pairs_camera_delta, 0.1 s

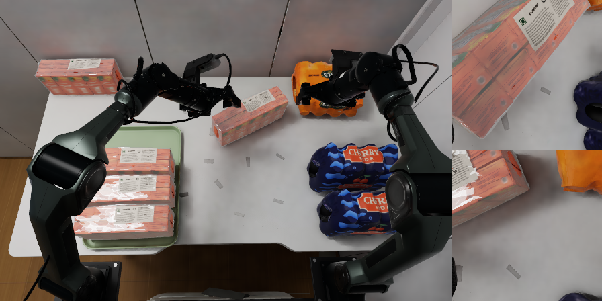R 243 -133 781, -24 10 96, 97 1 24, 100. L -9 -117 788, 64 14 76, 77 -11 -63, 100. Camera 862, 2 -40 -92

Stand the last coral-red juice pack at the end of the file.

R: position x=+20 y=+7 z=-27 rotation rx=+2.1 ry=+6.2 rz=+0.9 grip=-1 | L: position x=+14 y=-4 z=-7 rotation rx=+4.8 ry=+0.4 rz=+7.0
